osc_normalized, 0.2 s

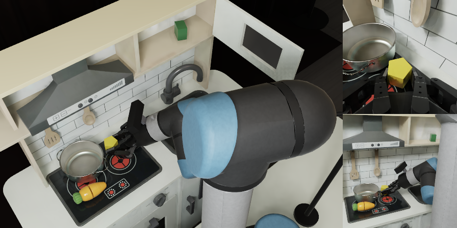R 496 128 31, 55 58 -61, 72 -69 0, 35. Camera -91 380 914, 50 -40 -77, -62 -78 0

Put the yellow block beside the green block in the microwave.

[-0.037, -0.024, 0.054, -0.002, -0.001, -0.012, 0.99]
